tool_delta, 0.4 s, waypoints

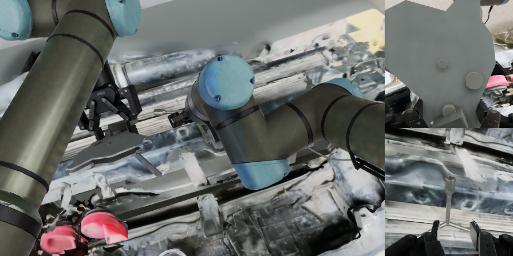R -85 567 519, -28 79 55, -90 -1 -44, 46. L -236 525 434, 18 84 -52, -97 22 2, 72. Camera 794, -12 76 64, 99 16 0

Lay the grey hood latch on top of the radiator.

R577522453482447488499 L499500500500500500460
